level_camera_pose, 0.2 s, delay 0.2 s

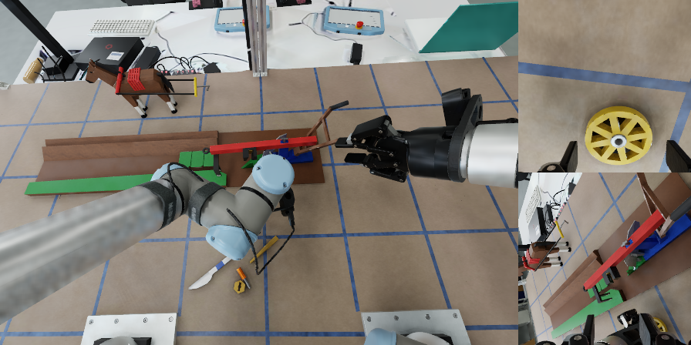R 153 375 212, -63 65 42, 56 76 -34, 43. L -70 663 151, -25 97 -4, 14 0 -99, 79. Camera 696, -4 91 41, 100 5 0
R538594303437565542556576466043 L483666288475597496514500401079

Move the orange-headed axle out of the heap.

L483665288475597497514500401079
